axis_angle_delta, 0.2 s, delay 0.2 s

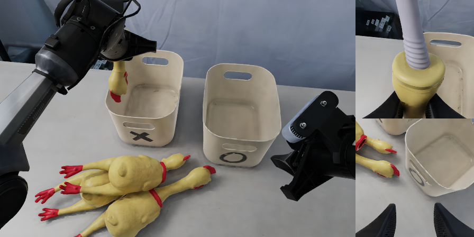R 336 -172 244, 47 41 -78, 77 -63 13, 42. L 543 172 262, 64 15 -75, 13 -99 -8, 19. Camera 71 -16 651, 61 8 -79, 12 -99 0

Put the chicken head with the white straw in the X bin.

right position: 0.0 0.0 0.0; rotation: 1.00 -0.05 -0.06 0.1; gripper: 4.2
left position: 3.6 -0.3 -4.5; rotation: 1.00 -0.04 -0.04 4.1; gripper: 0.0
